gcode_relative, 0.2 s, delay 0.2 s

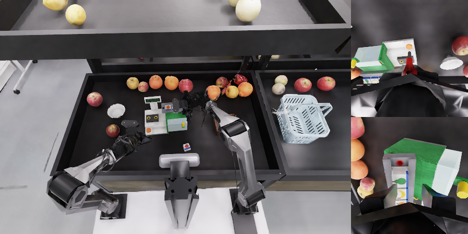R 491 -39 164, 38 36 -85, -90 -7 -43, 43. L 304 180 205, 62 -7 -78, 10 100 -2, 13. Camera -160 -4 1084, 54 0 -84, -3 -100 -2

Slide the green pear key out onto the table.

T1 G91 G1 X0.1 Y0.1 Z-0.8 A0.1 B-0.1 C-0.1 S44.3
T2 G91 G1 X0.0 Y0.0 Z0.0 A0.0 B0.0 C0.0 S0.0
